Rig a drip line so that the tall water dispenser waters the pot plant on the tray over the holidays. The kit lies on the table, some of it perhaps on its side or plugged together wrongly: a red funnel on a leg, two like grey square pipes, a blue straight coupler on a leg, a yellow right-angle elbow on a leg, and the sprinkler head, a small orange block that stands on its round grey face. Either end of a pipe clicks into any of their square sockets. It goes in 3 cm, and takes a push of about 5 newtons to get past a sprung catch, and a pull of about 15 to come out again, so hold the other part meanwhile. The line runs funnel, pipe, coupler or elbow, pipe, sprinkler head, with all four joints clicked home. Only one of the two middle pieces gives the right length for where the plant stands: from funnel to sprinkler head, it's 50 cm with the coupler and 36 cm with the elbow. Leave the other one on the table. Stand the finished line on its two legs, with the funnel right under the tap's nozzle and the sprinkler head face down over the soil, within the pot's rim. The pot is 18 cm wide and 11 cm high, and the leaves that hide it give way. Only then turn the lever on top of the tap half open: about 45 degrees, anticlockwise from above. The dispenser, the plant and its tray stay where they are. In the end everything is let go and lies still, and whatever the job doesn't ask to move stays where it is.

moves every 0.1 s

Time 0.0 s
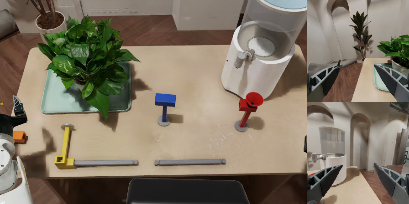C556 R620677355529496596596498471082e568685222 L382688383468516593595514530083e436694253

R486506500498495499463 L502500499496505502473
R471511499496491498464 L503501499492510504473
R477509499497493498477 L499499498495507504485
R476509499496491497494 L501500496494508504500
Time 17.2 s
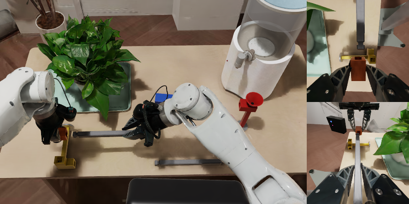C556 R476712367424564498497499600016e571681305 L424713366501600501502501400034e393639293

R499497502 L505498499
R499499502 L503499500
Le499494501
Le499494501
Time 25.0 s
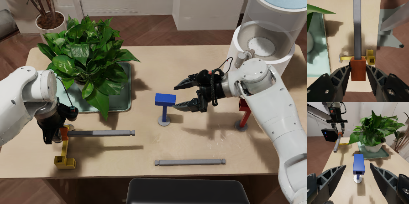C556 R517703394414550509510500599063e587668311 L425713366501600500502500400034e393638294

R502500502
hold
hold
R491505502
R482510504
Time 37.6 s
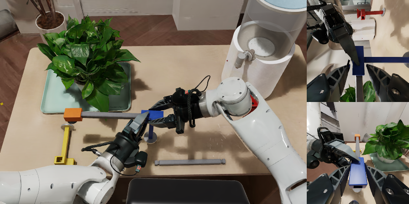C556 R496698373411545504504500600034e589677301 L493698374555501584496600502034e399650299

L500499501500500500460
L500499500500500500475
L500499500500500500475
L500499500500500500475
R500500500500500499530
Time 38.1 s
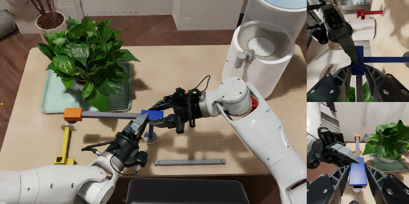C556 R496698373411545504504500600036e589677301 L493698374555501584495600502026e399650300

R500500500500500499530
R500500500500500500526
R500501500500500500508
hold
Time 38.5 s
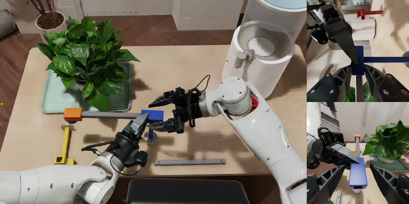C556 R496698373411545504504500600063e589676301 L493698374555501584495600502026e399650300

hold
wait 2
R511495500
R523489500
R528497498500500499482
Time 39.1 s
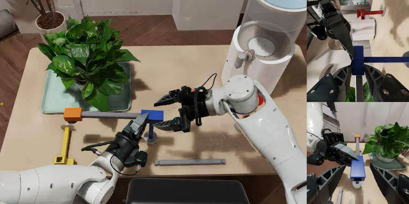C556 R500696373411545504504500600063e591676300 L493698374555501584495600502026e399650299

R526509496500500499482
R521522491499499497490
R518530489499499495500
R515532488500498494500
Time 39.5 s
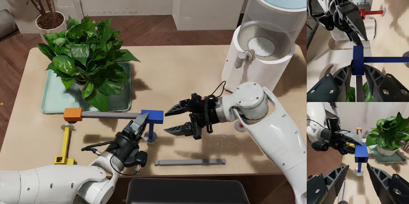C556 R509705370413550503503499600046e596675295 L493698374555501584495600502026e399650299

R515531487499498494500
R516530486499499494500
R517530485500499495500
R516529484500498495500
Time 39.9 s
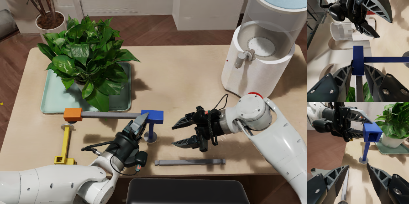C556 R516717364418557501501499600046e599675291 L493698374555501584495600502026e399650299

R516529483499498494500
R514526484499499494500
R509517489500500496500
R506513490500499497500
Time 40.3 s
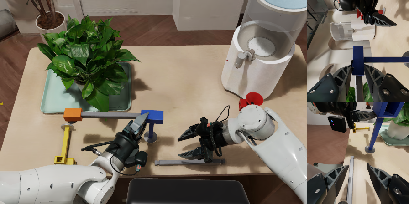C556 R520726359422562500500500600046e602675287 L493698374555501584495600502026e399650299

R505513491
R505513491500499498500
R505512492500500497500
R503509494
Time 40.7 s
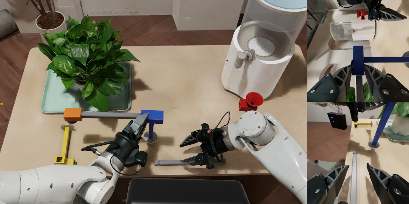C556 R522730356424565500499500600046e603675285 L493698374555501584495600502026e399650299

R502507494500499499500
R502506495
R502506496500500498500
R503507496
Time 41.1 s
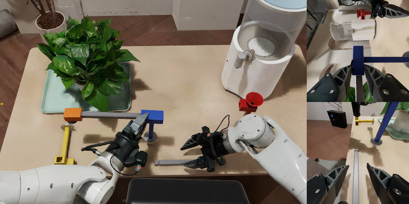C556 R523733355425566499499500600046e603675284 L493698374555501584495600502026e399650299

R501505495
R501503497
hold
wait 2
R492507499
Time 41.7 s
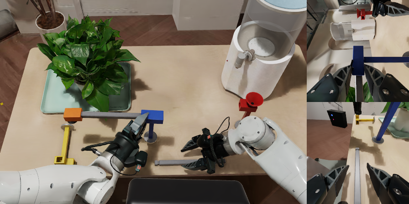C556 R523734354426567499499500600046e603676284 L493698374555501584495600502026e399650299

R485513499500499499500
R481515498
R482513500
R486510500
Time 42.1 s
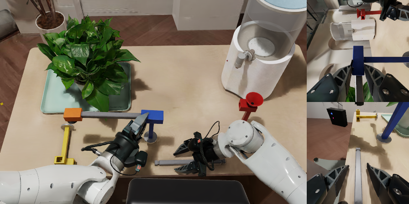C556 R517740353426568499498500600046e599678286 L493698374555501584495600502026e399650299

R489507500
R495503501500500501460
R498500501500500501460
R499499501500500500467
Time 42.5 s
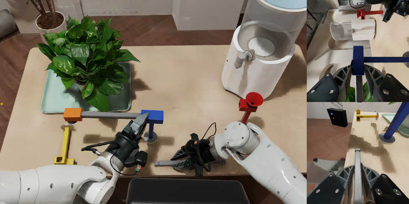C556 R515742353426567498498500600015e598679286 L493698374555501584495600502026e399650299

R499499501500500500485
R499498501500500500485
R499499501500500500485
R500486503500501501490
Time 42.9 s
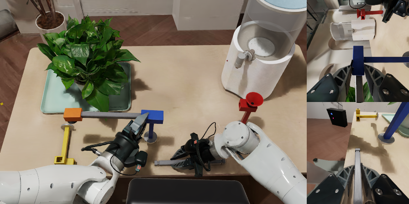C556 R515741354426567498498501600016e598679286 L493698374555501584495600502026e399650299

R501472505
R507461514501502501490
R511456521501503501490
R514454524
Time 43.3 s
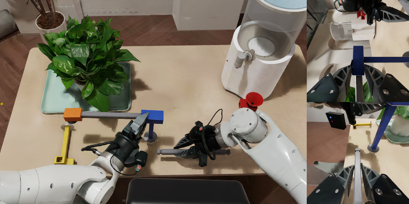C556 R518726359425566500501501600016e601675288 L493698374555501584495600502026e399650299

R515454523501502501490
R515454523502502502490
R516455523
R512455522501502501490
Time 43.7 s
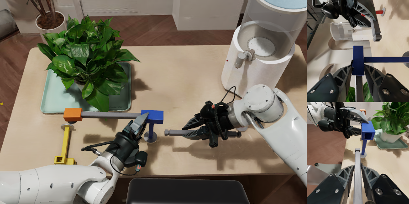C556 R523708367424564502503501600016e603670293 L493698374555501584495600502026e399650299

R509454523501503502490
R505472514
R502490507
hold
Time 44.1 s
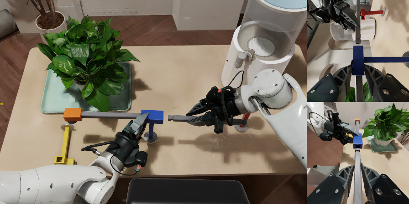C556 R525699371423563504505499600016e604667296 L493698374555501584495600502026e399650299

hold
hold
R497500500
R493500500
R492500500
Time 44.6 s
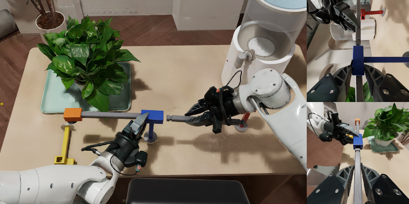C556 R524699371423563504505500600016e603668296 L493698374555501584495600502026e399650299

R493500501
R494499501
R494499501e502495503
R493499500e502494503
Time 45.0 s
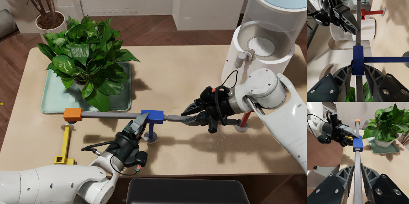C556 R521699372422563504505500600016e602667297 L493698374555501584495600502026e399650299

R494500500
R494499500
R496499500
hold
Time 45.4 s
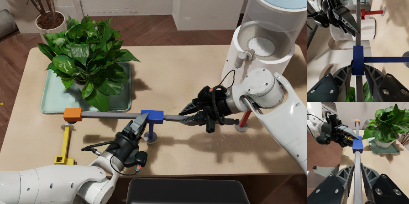C556 R520699372423563504505500600016e602667298 L493698374555501584495600502026e399650299

hold
hold
R495499500
R491499500
R492499500
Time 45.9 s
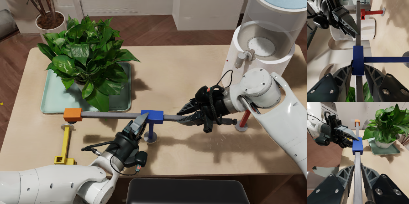C556 R518699372423563504505500600016e601667299 L493698374555501584495600502026e399650299

R494499500
R492499499
R490499499
R491499499
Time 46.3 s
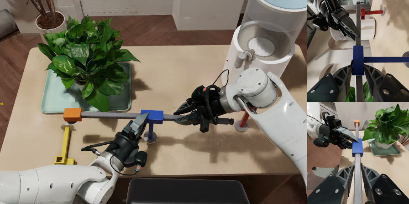C556 R515699372423563504505500600016e600668300 L493698374555501584495600501026e399650299

R493499499
R495499499
R498499499
hold
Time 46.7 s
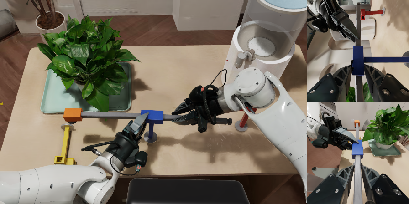C556 R514699372423563504505500600016e600668300 L493698374555501584495600502026e399650299

hold
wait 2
R499500499500499500531
R499500499500499500531
R500500500500500500524
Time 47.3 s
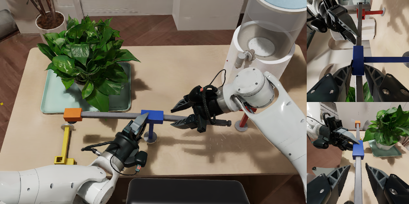C556 R513699372423563504504500600042e600668300 L493698374555501584495600501026e399650299

R501500501500500500506
hold
hold
hold
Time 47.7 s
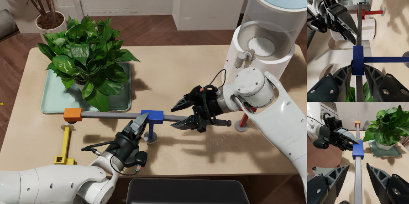C556 R514699372423563504504500600045e600668300 L493698374555501584495600501026e399650299

R511492500
R521483500
R528478502503508501500
R528478501505514503500
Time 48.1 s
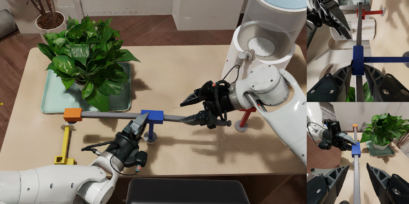C556 R521691372422561511512497599045e605666296 L493698374555501584495600501026e399650300

R524487495504516503500 L500500507
R520494493504517504500 L499499514499501499490
R516501492504517504500 L498498520500501498490
R516507492503518504500 L498497523
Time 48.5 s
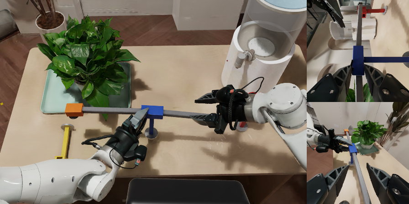C556 R529687372424555536537491592045e612667280 L493698380556501583497600500026e400649301

R516512492502517504500 L499497523
R517516492502517504500 L499497523500500499490
R519518495502517504500 L499498522
R520519495502517504500 L499497523500501499490
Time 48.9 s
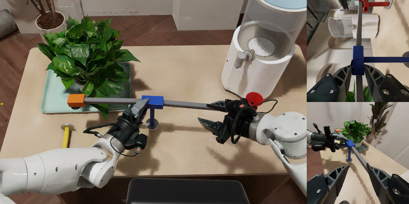C556 R537691371433548557560488579045e612671264 L494697388557500582499600500026e402650304

R523520498502518505500 L500497519
R525522498502518505500 L499498516501501500490
R528523500502518505500 L500499508
R529523502501518505500 L498499504
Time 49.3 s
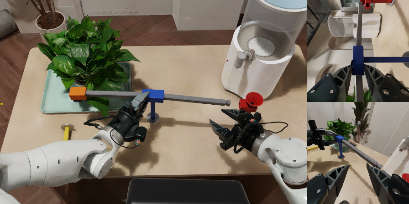C556 R548698372448540575579489560045e607675250 L494696393558500582500600501026e403650306

R518516501500511503500
R519515502501510502500
R529515507503515503500
R521515503500511503500
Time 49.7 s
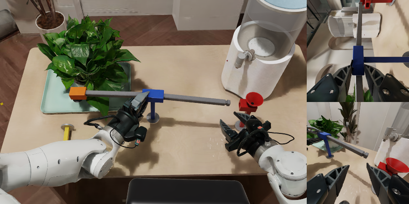C556 R557703374460536584589491546045e602678244 L494696393558500582500600501026e403650306

R521514503500511503500
R529514508502516503500
R520513504501511502500
R516511504501510502500
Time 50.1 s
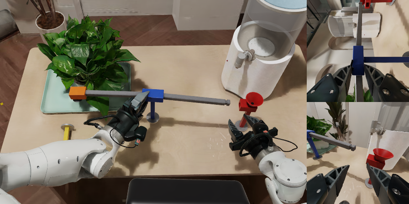C556 R566707376474532591595493530045e596682240 L494696393558500582500600501026e403650306

R520510506502513502500
R518510505501512503500
R514508504501510503500
R512506505502510502500
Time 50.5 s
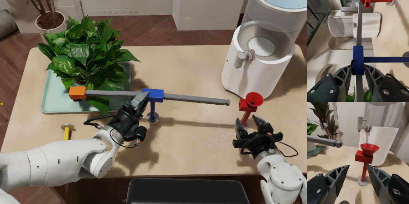C556 R573711378488529595599496513045e591685239 L494696393558500582500600501026e403650306

R509505504502509502500
R506504503501507502500
R506504503500505501500
R505503504501507501500
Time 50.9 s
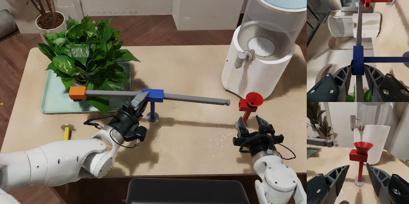C556 R577712379498528596600498503045e586688240 L494696393558500582500600501026e403650306

R506503504502510502500
R504503504502511503500
R503503503501508502500
R499501502501503501500
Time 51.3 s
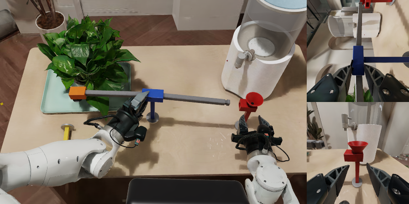C556 R578713381508526596600500491045e580691241 L494696393558500582500600501026e403650306

hold
hold
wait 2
R501503510
R501506520500501500500
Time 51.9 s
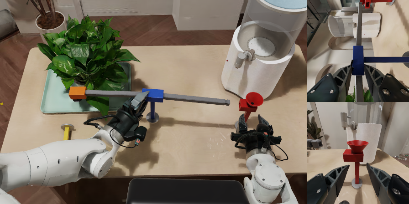C556 R579714383509525596600500490045e580692243 L494696393558500582500600501026e403650306

R501505523
R500504522
R501503517
R500502512
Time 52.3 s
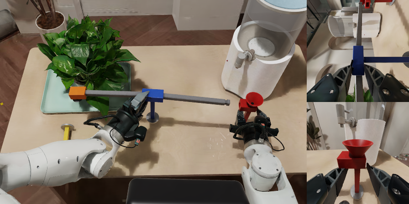C556 R580716391510525596599500490045e579694251 L494696393558500582500600501026e403650306

R499500506500500500460
R499500502500500500460
R499500500500500500468
R500500500500500500487
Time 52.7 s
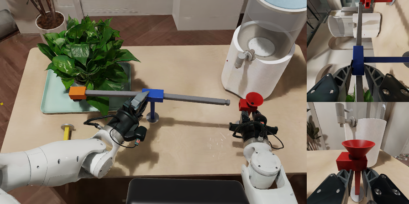C556 R579716392510525596599500490014e579694252 L494696393558500582500600501026e403650306

R500500500500500500487
R500500500500500500487
R498490499
R496479498
R492479495501500502490
R491487493502500503490
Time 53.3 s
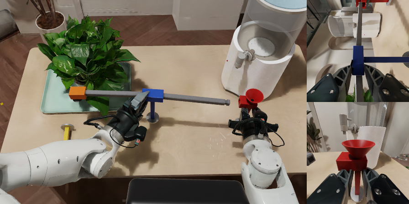C556 R577710391510525596599501490014e578694251 L494696393558500582500600501026e403650306

R491494492
R492495494
R492496495501499501490
R493496495
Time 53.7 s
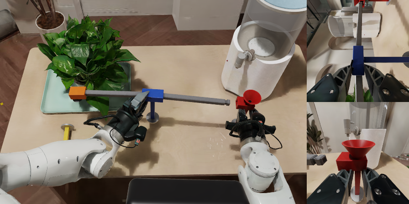C556 R574708389509524597599503490014e577694249 L494696393558500582500600501026e403650306

R494496495
R494496496501500501490
R495496496
R497498497
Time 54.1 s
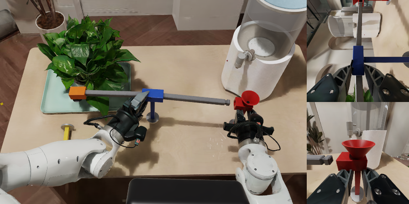C556 R572707387509523597599504490014e576694247 L494696393558500582500600501026e403650306

R499499499
hold
hold
R495499500
R491498500500501501490
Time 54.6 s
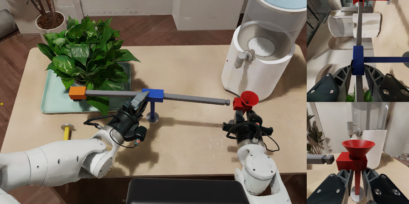C556 R571707387509524597599504490014e576694247 L494696393558500582500600501026e403650306

R492498500
R495496501
R496497501
R494497501
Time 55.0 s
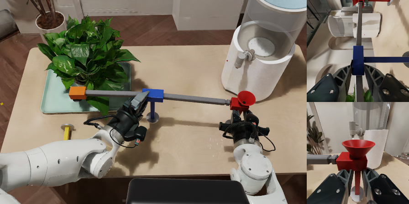C556 R569707387509524597599505489014e574694248 L494696393558500582500600501026e403650306

R494497501
R493497501
R492497501
R493498501
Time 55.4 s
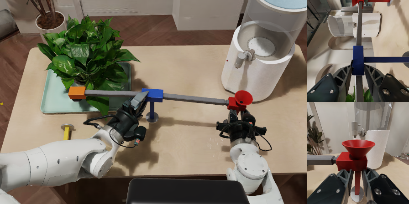C556 R566707387509524597599505489014e573695248 L493696394558500582499600501026e403650306

R495498501
R500498501
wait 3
R495499501
R492499501
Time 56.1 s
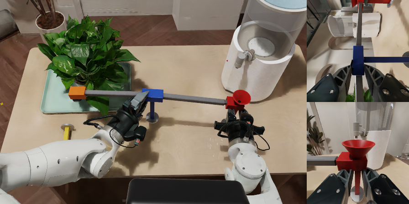C556 R565707388509523597599505489014e572695248 L494696394558500582499600501026e403650306

R492500500
R494501500
R491500500
R488500501
